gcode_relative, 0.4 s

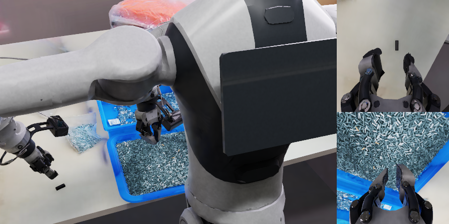R 270 112 86, -23 -10 -97, -39 92 0, 16. L 260 427 75, 12 -40 -91, -96 -29 0, 40. Camera -669 402 902, 76 -27 -58, -34 -94 0

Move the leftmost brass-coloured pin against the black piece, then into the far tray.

T1 G91 G1 X22.1 Y-20.4 Z-11.1 A0.2 B0.3 C-1.3 S15.1
T2 G91 G1 X-5.4 Y-5.7 Z-21.4 A0.1 B0.0 C-0.1 S33.7
